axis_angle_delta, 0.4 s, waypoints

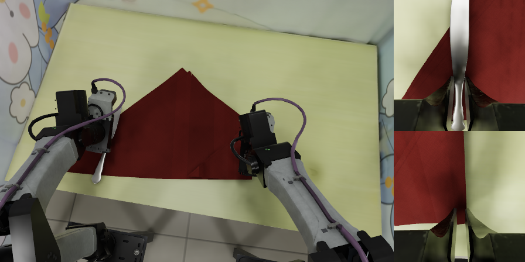R 262 -115 26, 30 1 -96, 8 -100 2, 12. L 263 285 18, 41 -2 -91, -3 -100 1, 15. Camera 88 -3 802, 30 6 -95, 18 -98 0

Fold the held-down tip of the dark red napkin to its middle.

right position: 1.3 0.2 0.0; rotation: 0.10 -0.99 0.08 3.0; gripper: 1.1
left gripper: 0.0
